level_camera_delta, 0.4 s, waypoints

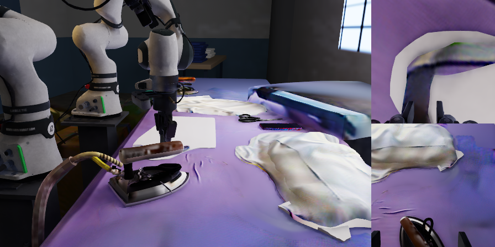R -73 -7 729, 48 87 -6, -8 -3 -100, 89. L -65 355 980, 0 100 0, -41 0 91, 30. Camera 390, 0 28 96, 100 0 0

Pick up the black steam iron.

L498368521500448500499
